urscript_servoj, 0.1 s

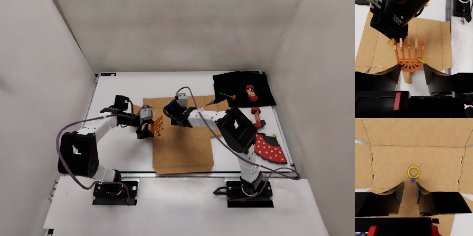R joints 49 116 77 -15 26 38, 360 18 52, 69 9 -72, 7 -100 -6, 30. L joints -7 83 49 -32 58 62, 268 139 125, 11 -87 -48, -99 -12 -1, 70. Camera -209 2 946, 54 2 -84, 1 -100 -2
servoj([0.8491, 2.0312, 1.3504, -0.2677, 0.4620, 0.6570]) # right
rq_move(165) # right
servoj([-0.1232, 1.4442, 0.8506, -0.5514, 1.0154, 1.0809]) # left
rq_move(49) # left

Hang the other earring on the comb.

servoj([0.8373, 2.0462, 1.3515, -0.2707, 0.4849, 0.6782]) # right
rq_move(164) # right
servoj([-0.1231, 1.4456, 0.8512, -0.5548, 1.0157, 1.0798]) # left
rq_move(172) # left
